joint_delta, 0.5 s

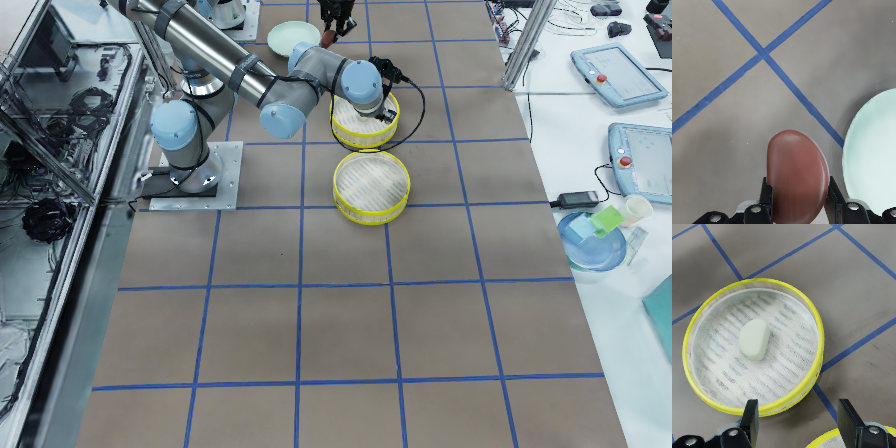R joints 64 -90 117 -112 -56 -84, 512 -311 198, 17 54 -83, 84 -51 -16, 58. L joints -106 -104 -104 -79 86 116, 404 102 133, -30 2 -95, -72 65 24, 36. Camera 403 -1102 1009, 0 48 -87, 100 -2 -1

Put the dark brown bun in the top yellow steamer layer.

R619572486516629284499 L453432564720356078500
